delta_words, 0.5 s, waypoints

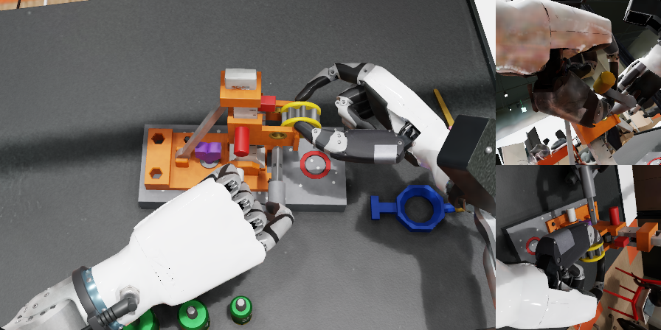R 51 610 314, -98 17 3, 3 -1 100, 21, tips 11 85 182, 0 122 182, -11 82 116, -28 85 117, -46 87 119. L 15 615 218, 50 58 65, -76 65 1, 10, tips 6 -88 181, -4 -117 177, -16 -83 118, -33 -83 117, -51 -87 118. Camera 769, 0 92 39, 100 0 0

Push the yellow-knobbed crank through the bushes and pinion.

R left 14 up 2 away 1 tipaway 1 close 21t500500500i500500500 L left 1 tipaway 0 close 10t500500500i500500500
